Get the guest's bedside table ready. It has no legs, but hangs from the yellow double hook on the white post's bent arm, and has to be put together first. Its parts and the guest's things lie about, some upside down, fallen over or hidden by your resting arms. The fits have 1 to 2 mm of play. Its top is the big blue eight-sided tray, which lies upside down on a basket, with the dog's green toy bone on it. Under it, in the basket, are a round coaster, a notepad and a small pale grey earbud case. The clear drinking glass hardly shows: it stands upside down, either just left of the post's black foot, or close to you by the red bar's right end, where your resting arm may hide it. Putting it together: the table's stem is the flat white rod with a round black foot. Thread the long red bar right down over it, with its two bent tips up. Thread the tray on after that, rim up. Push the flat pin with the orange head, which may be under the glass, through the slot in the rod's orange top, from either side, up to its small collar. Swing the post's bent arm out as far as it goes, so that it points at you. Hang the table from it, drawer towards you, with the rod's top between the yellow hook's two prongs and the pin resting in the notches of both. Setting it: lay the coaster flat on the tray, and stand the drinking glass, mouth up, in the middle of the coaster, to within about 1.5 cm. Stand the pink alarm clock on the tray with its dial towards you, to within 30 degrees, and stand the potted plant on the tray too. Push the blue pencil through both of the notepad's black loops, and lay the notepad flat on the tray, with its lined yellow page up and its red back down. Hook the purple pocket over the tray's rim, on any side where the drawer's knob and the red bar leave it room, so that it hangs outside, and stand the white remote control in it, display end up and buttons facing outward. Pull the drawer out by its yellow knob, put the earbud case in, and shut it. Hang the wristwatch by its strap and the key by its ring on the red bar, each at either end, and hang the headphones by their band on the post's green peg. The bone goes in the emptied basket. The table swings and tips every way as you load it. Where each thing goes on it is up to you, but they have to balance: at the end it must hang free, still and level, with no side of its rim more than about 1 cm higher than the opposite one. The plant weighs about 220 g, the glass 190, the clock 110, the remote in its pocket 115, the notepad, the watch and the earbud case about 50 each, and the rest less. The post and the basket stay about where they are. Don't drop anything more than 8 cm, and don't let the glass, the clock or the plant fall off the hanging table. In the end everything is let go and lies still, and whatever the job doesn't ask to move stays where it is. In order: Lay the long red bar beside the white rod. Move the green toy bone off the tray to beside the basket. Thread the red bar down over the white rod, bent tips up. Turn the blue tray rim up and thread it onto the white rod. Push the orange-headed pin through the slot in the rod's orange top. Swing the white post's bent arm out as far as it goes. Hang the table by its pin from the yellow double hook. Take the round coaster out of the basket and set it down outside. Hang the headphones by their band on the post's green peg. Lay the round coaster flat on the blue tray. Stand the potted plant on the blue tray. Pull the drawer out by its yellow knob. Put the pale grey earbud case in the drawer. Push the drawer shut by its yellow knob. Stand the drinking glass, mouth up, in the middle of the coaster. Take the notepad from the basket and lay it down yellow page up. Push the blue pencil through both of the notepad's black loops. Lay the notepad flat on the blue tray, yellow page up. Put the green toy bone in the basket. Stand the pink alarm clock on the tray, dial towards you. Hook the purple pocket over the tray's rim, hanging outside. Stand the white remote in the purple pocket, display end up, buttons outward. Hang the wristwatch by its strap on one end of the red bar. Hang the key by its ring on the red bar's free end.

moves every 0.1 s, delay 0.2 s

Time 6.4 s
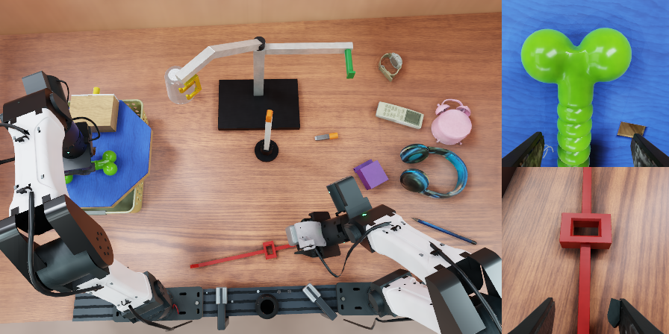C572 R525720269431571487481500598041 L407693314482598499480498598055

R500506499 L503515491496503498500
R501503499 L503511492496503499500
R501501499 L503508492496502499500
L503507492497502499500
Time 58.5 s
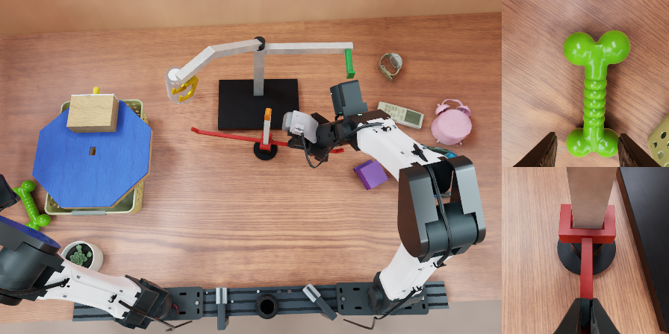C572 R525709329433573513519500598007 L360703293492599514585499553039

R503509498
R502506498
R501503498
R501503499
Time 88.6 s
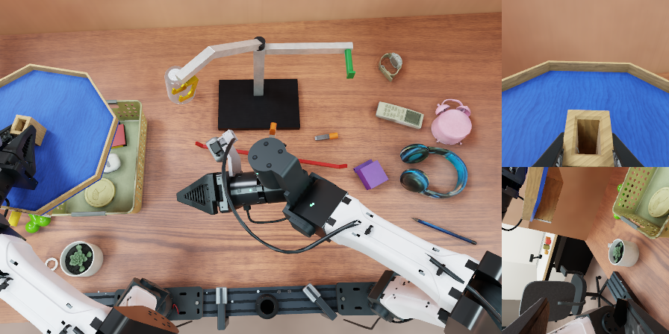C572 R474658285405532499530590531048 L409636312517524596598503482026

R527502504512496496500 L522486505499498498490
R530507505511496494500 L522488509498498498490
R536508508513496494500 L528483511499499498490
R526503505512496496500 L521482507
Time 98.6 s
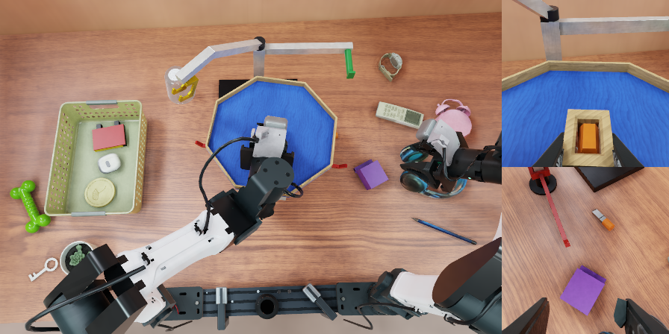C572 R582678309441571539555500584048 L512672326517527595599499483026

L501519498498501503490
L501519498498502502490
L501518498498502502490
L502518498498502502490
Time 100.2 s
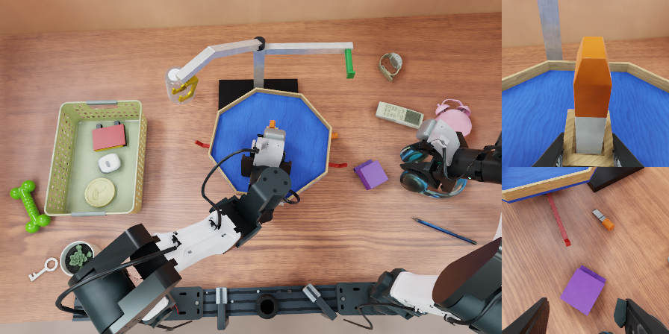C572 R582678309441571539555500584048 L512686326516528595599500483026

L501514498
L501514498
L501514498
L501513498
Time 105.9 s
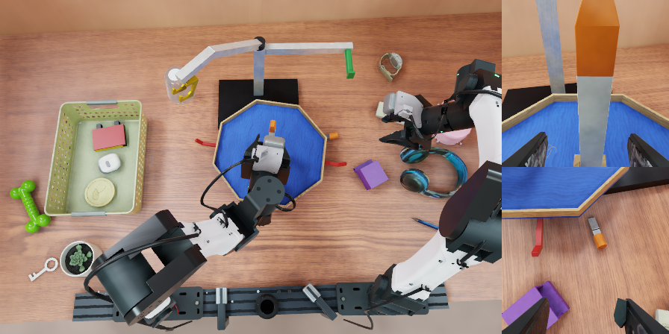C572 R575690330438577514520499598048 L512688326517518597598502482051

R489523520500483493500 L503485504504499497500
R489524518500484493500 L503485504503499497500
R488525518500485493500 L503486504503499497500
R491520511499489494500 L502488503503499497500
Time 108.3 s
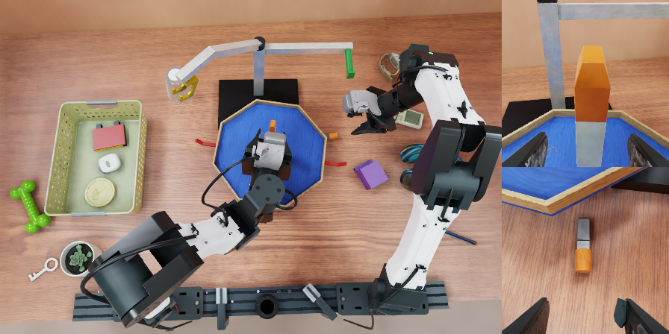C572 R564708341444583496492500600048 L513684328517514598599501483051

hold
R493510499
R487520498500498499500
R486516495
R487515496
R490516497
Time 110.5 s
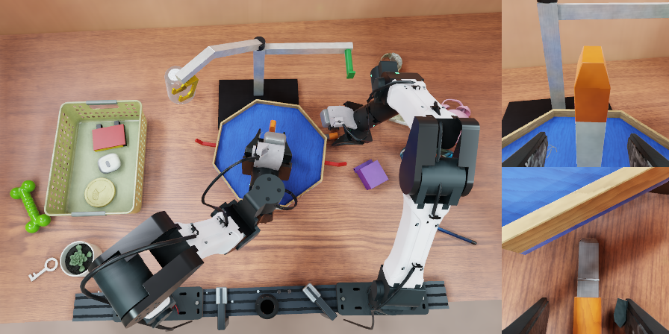C572 R555723340445584495490500600037 L513684328517514598599501483041

R500499500500499501486 L501501501500500500487
R500499501500499501486 L500501501500500501489
R500499501501500501486 L500501501500500501489
L501501500500500501489
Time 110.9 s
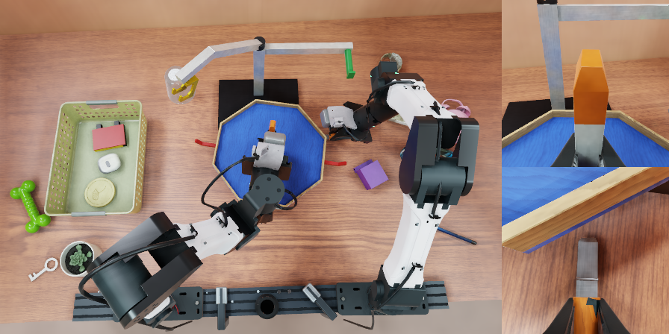C572 R555723340445583495490500600015 L513684327517514598599501483012

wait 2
R501493501 L500497501
R501487501 L500494501
R515483502 L500490501
R528479506 L500486501
R534470507504501500490 L500487500
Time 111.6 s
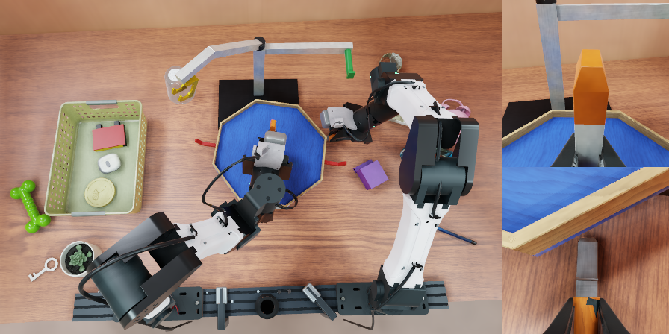C572 R555722337445583491489503599015 L513683328517515597599502483012

R534464503505503500490 L500487500
R527461499505502500490 L501487500
R521452497507503501490 L500487501
R517441499509504500490 L500487501
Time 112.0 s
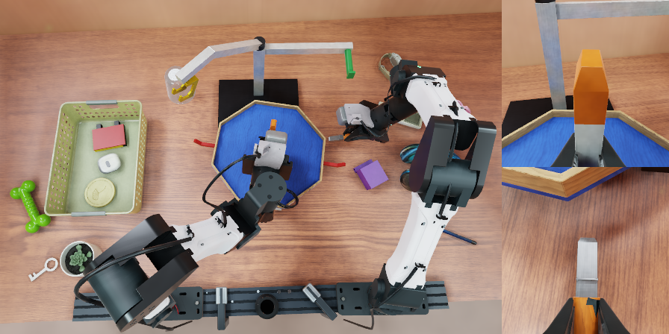C572 R564717335443581489492508599015 L513683328516517597598503483012

R515435498510505501490 L500487501
R503437496510505501490 L501488501
R493441495509506502490 L502488501502500497490
R485443491507507502490 L502488501502500497490
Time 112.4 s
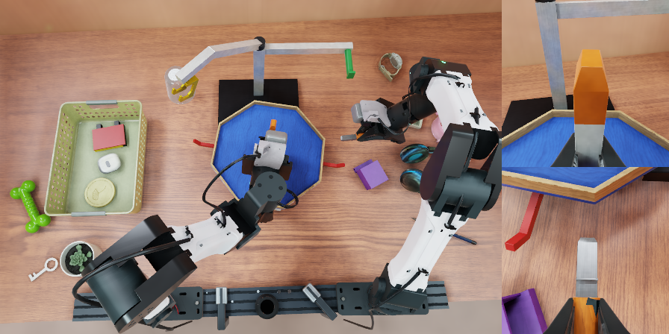C572 R568704332441581494496505600015 L513683327516517597598504483012

R487458491503507502490 L501489501502500497490
R480464488501507503490 L502489502502500497490
R472467486500507503490 L502490501502500497490
R465462484500508503490 L502493501501500497490
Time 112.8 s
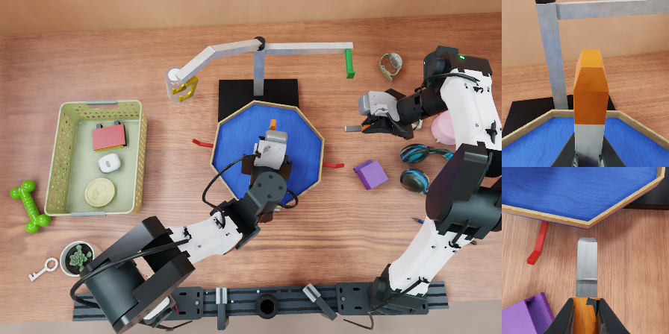C572 R566692331440580501501499600015 L513682327516517597598504483012

R474465490502507503490 L501496501
R474466491502508503490
R471469490501508503490
R464467486500508504490
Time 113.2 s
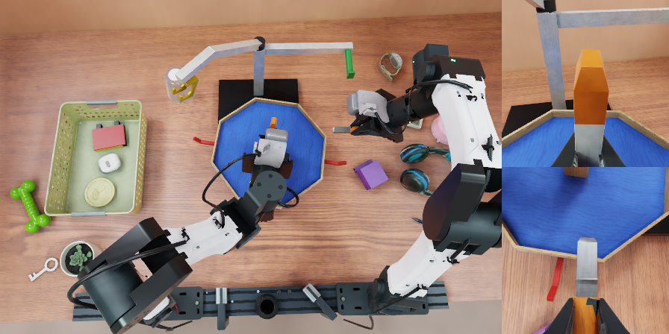C572 R557684327438578503505500600015 L513681328517516597598503483012

R472470489501507503490
R473470489501508504490
R472471490500509503490
R468471488500508503490
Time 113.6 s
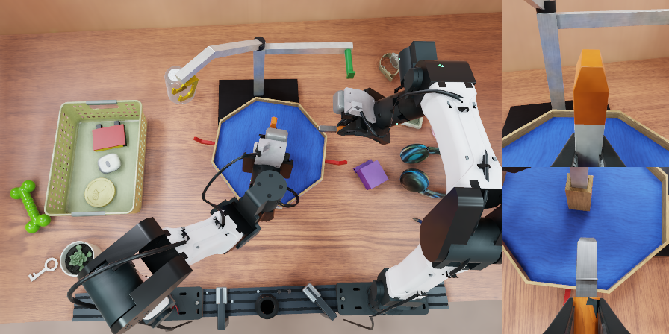C572 R547678325437577506509500600015 L513681328517516597598502483012

R472471488500508503490
R477478491500507503490
R481484495499506503490
R483488496499505502490
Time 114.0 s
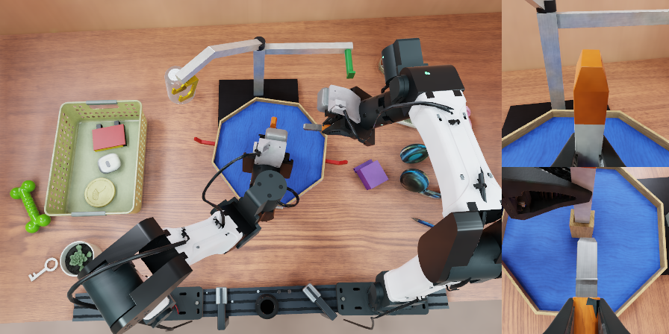C572 R538672323436576509514499599015 L513681328517516597599502483012

R485489496500504501490
R488489497501503501490
R490489497501503501490
R491489497502503501490
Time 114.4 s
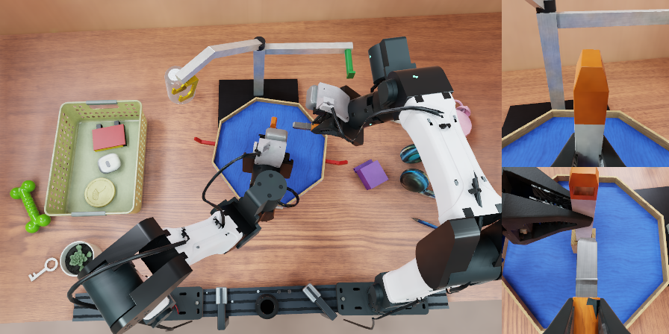C572 R533672323435575509515502599015 L513681328517516597598502483012

R491489498502503500490
R491489497502503500490
R495490497502503500490
R498490498502503500490
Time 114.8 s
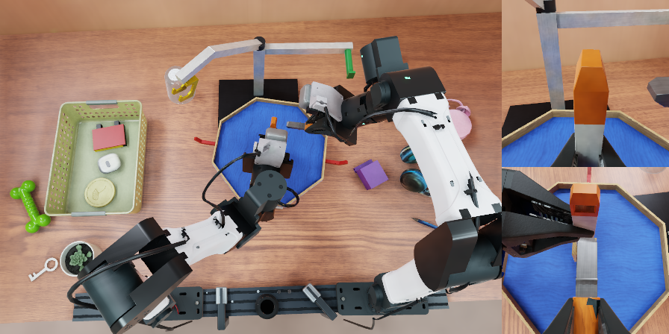C572 R530671323434575509516502599015 L513681328517516597598502483012

R500490497502502499490
R500490497503502499490
R500490498503502499490
R501490498503502499490
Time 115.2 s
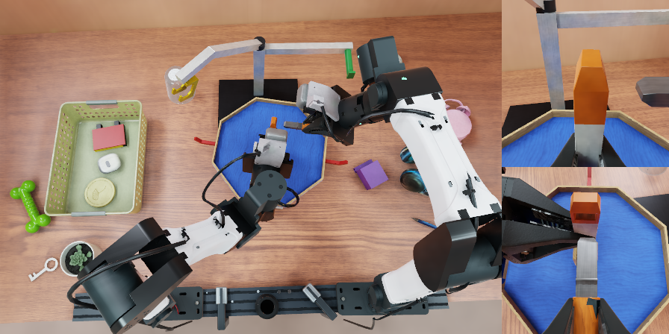C572 R529671323434575509516503599015 L513681328517516597598502483012

R501491498503501499490
R501493498
R500496499
hold
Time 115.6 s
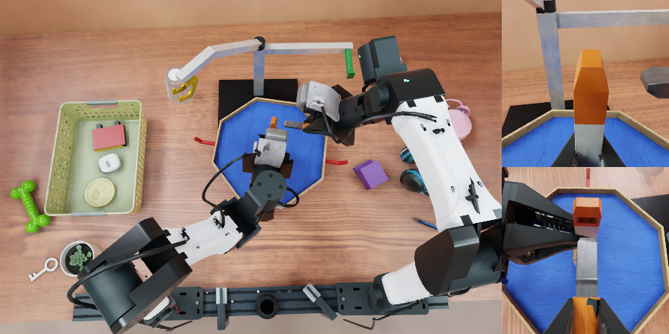C572 R529669323435575511517500598015 L513681328517516597598502483012

hold
hold
R498502501501501501490
R496504501
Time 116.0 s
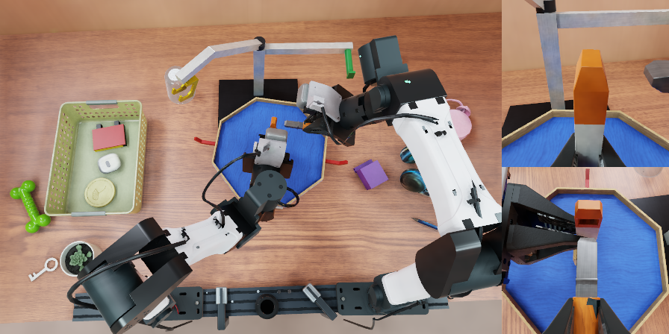C572 R529669323435575512518500598015 L513681328517516597598502483012

R495507499500502501490
R494508498
R497506497
R499504497
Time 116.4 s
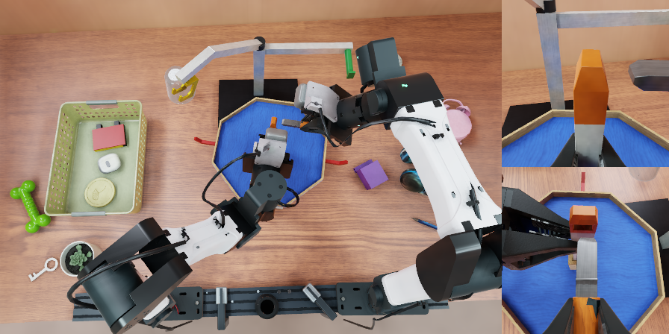C572 R528670324435574514519497598015 L513681328517516597598502483012

R500502498
hold
R500502499
R500502499
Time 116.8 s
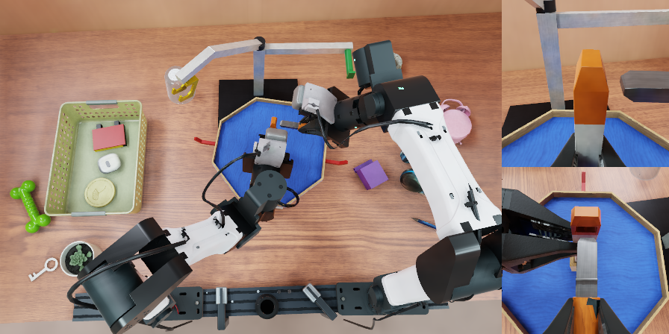C572 R527670323435574514519498598015 L513681328517516597598502483012

hold
hold
hold
hold
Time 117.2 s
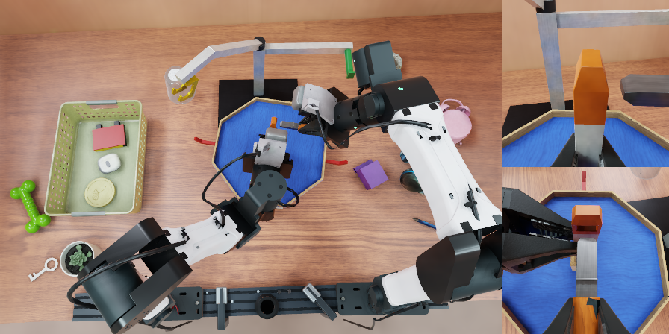C572 R527671323435575514520499598015 L513681328517516597598502483012

hold
L502500499
L505500499
L507501499
L508501498
L509504498
L508507498
L507508499
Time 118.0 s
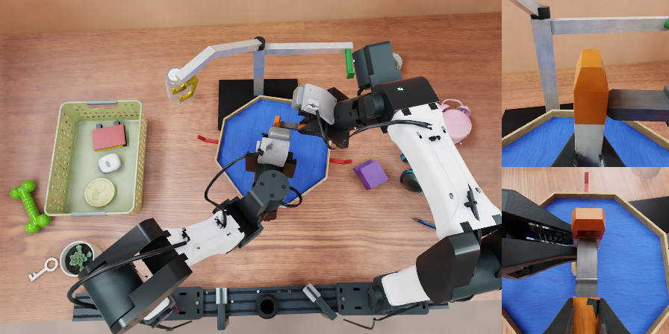C572 R527671323435575514520499598015 L515678328518514597598500482012

L509510498
L512512498498501503490
L514513497498501503490
L516514497498502503490
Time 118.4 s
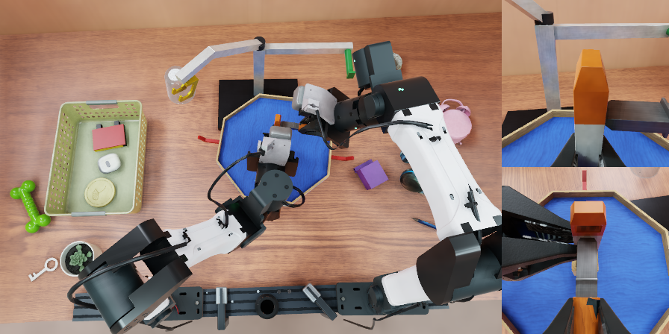C572 R527671323435575514520498598015 L515677328515513598599500485012

L518513496498503502490
L520513496498504502490
L522513495498505502490
R498499499 L525512495498506502490
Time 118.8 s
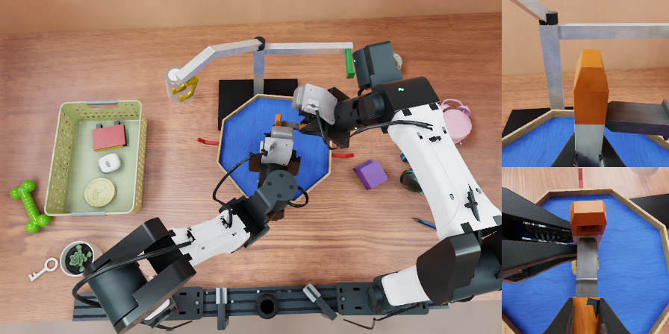C572 R528671323436575515520498598015 L515677328511513598599500488012

R498499499 L526512494498506502490
R497499499 L526512494498507502490
R497499498 L525512493498508502490
R496499498 L524512493498509502490
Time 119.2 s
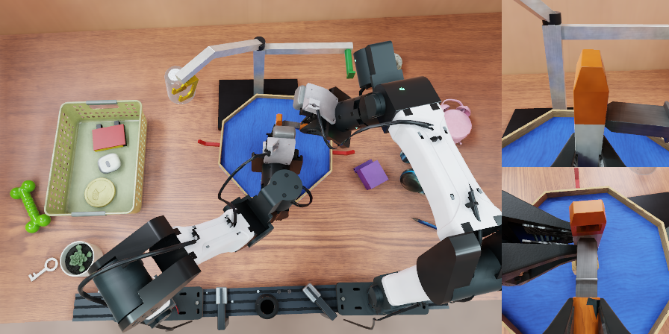C572 R528671324436576515521498598015 L516677328508513599600500492012

R496499498 L525512493497510503490
R496499498 L525512493497510503490
R497499498 L525512493498510502490
R496499498 L524512493498510502490
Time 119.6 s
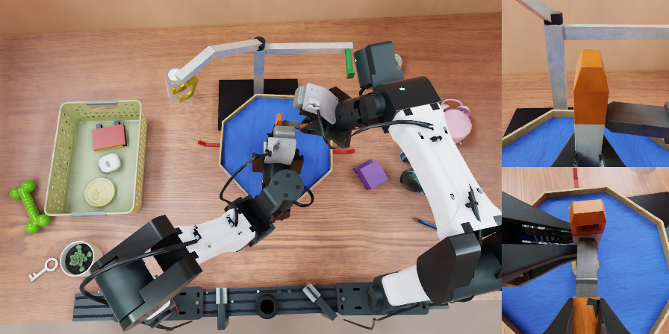C572 R528671324436576515521498598015 L516677328507513599600500493012

R496499498 L524512493498510502490
R496499498 L520512494498510502490
R496499498 L516512494498510502490
R496499498 L511512495498510502490
R496499498 L508512495498510502490
R496499498 L503513495498510503490
R496499498 L499514494497509504490
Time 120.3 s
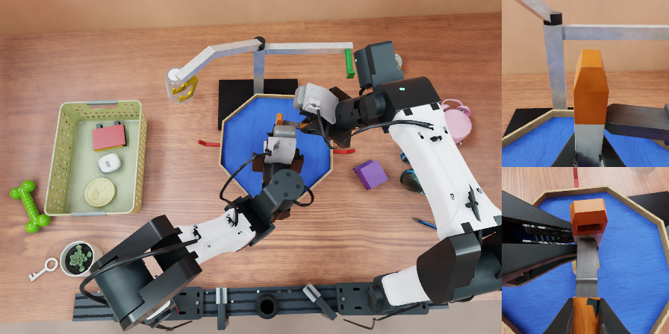C572 R528671324436576515521498598015 L516677329508513599600499492012

R497499498 L496514494497508504490
R498500499 L494515495497507504490
L494516495497506504490
L493516495497505505490
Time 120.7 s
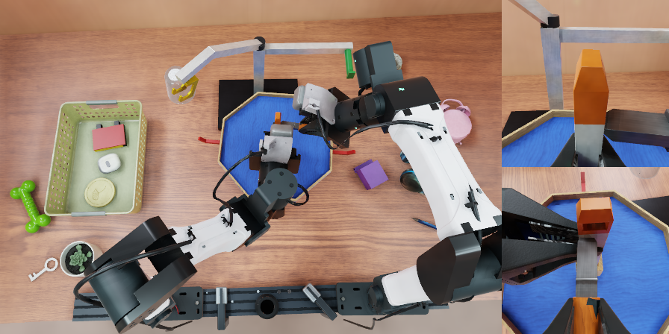C572 R527671323435574514520499598015 L515677329512512599599498488012

R503502502 L492515495498504504490
R504502502 L490514496498504504490
R504502503501502498490 L490514496498503504490
R504503503501502498490 L492514496498502504490
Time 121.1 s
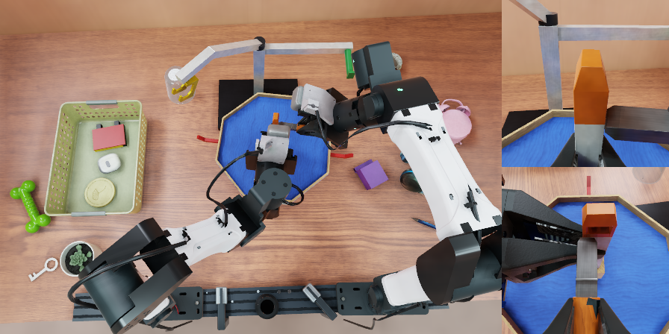C572 R526670322433573513519500598015 L514677329516513598599498484012

R504502502501502498490 L493513496498501504490
R504502501 L493513496498500504490
R504501502 L492513496498500504490
R504500502 L492513496498500504490
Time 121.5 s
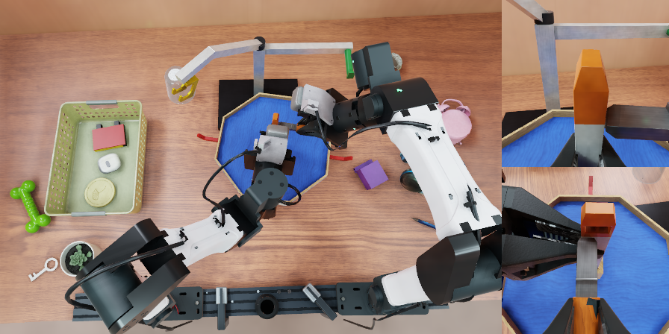C572 R526671323433573513519499598015 L514677329518513597598499482012

R503499501 L493511497498500503490
R502498501 L495507499
R502498500 L498502500
R501498500
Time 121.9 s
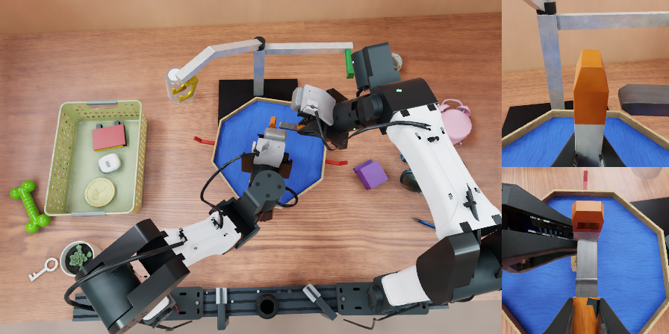C572 R527671323435574514520499598015 L512680328517516597598502482012

hold
hold
hold
hold
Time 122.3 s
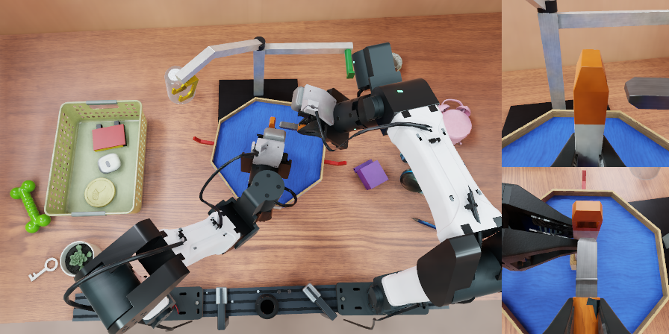C572 R527671323435574515520498598015 L512680328518516597598501482012

L502501500
L505501499
L507501499
L509501499
L510501500
L512501499
L514500500
L515501501
L514501503
L515501503
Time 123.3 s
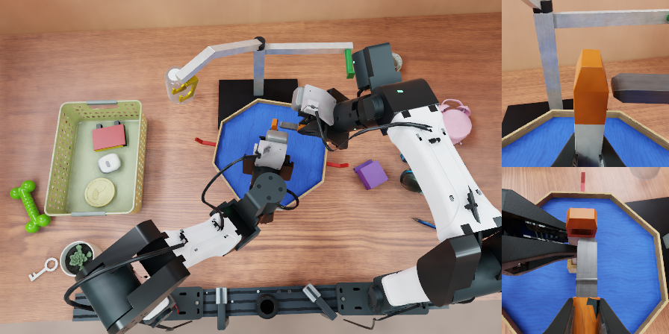C572 R527671323435574515520498598015 L514680326518516597598502481012

L516502503
L517502502
L519502502
L522501501
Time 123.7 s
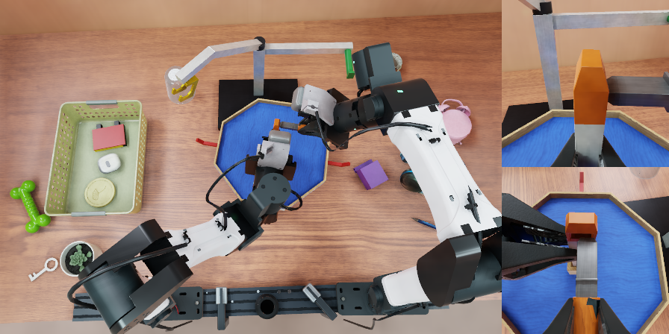C572 R527671323435575515520498598015 L515680326516515598599502484012

L523501501
L525501500
L526501499
R498499499 L527501499500503499490
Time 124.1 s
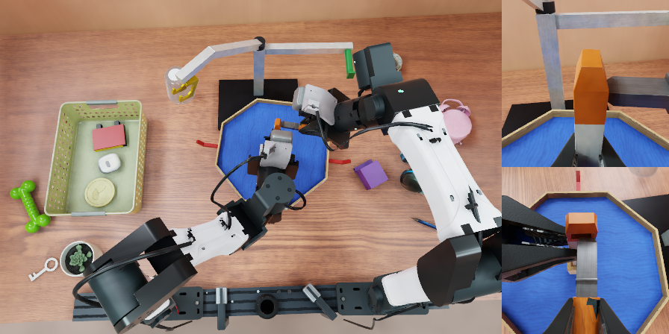C572 R528671323436575515521498598015 L515680327513515598599502487012

R498499499 L526501498500504499490
R498499499 L526501498500505499490
R497499499 L525501498500506500490
R497499499 L525501498499506499490
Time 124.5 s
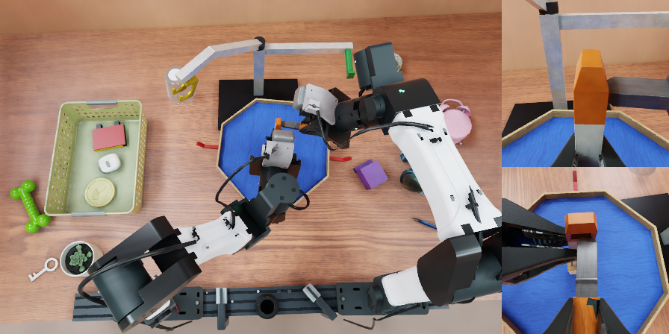C572 R528671323436575516521498598015 L515680327510515598599502489012

R498499499 L526501498499506499490
R498499499 L526501498500506499490
R497498498 L524500498500507499490
R496498498 L523500497500508500490
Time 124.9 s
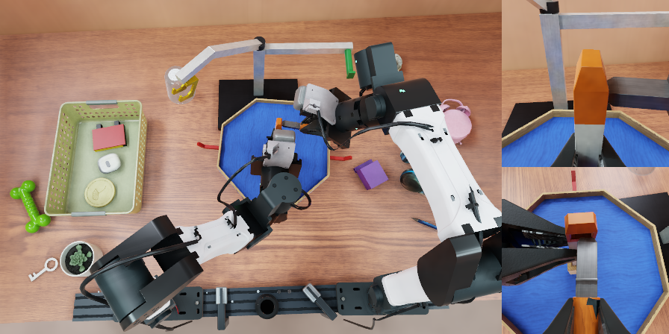C572 R528671324436575516522498598015 L516680327509515598600502491012

R496498498 L523500497499508500490
R495498497 L521500497499508500490
R494498497 L521499496500508500490
R494498497 L521499496500508500490
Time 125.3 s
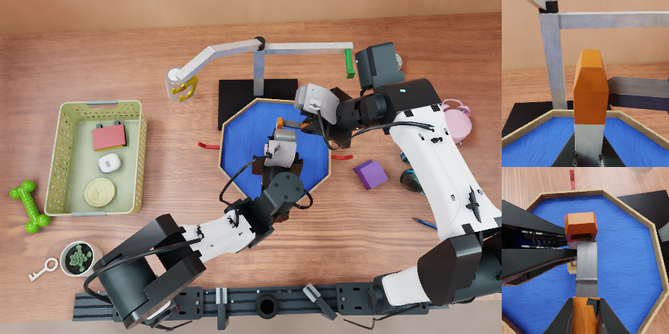C572 R529672324437576516522497598015 L516681328509515599600502491012

R494498497 L521499496500508500490
R494498497 L516499497500508500490
R494498497 L512499498500508500490
R494498497 L507500498500508500490
R494498497 L503500498500508500490
R494498497 L499501499499508501490
R494498497 L494502498499507502490
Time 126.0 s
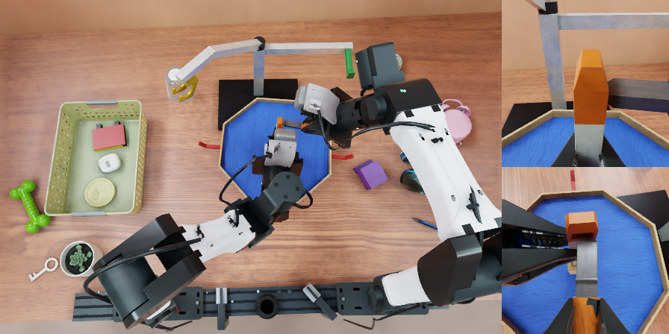C572 R529671324437576517522497597015 L516680328509514599600501490012

R494499497 L490502498499505502490
R495499498 L488502498499504502490
R498499499 L488502498499503501490
L487501499
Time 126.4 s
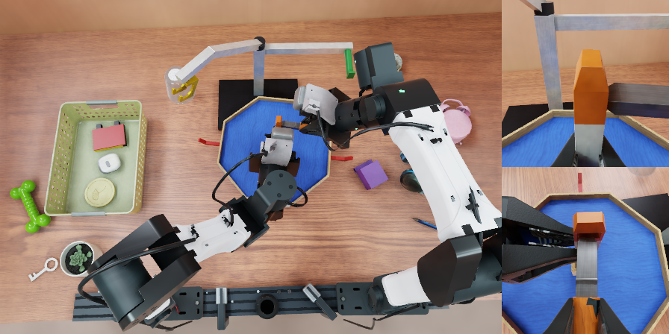C572 R527671323435574515520498598015 L515680328514515598599501486012

R502501501 L484501500
R502501501 L480501501
R502502501 L480502502
R503502501 L482502502500497502490
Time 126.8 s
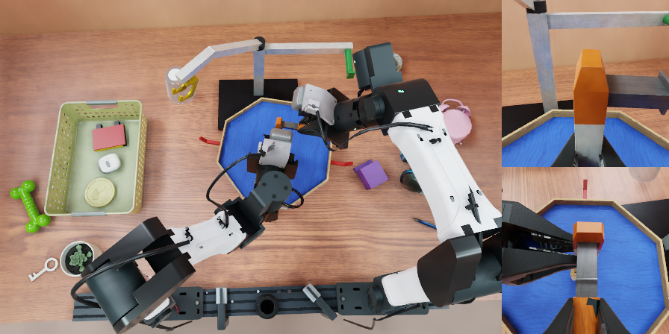C572 R527670323434573515520498598015 L516680327520516597598500480012

R503502502 L483502502500496501490
R503502502 L483502502500495501490
R503502502 L482502502500495501490
R503502502 L482501502500495501490
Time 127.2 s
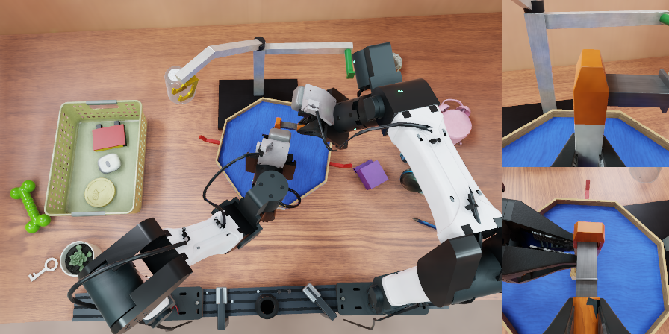C572 R526670323434573515520498598015 L515680327521516597598501479012

R503502502 L485501501501496501490
R503502502 L490499501501497500490
R503502502 L494498500
R503502502 L496499500
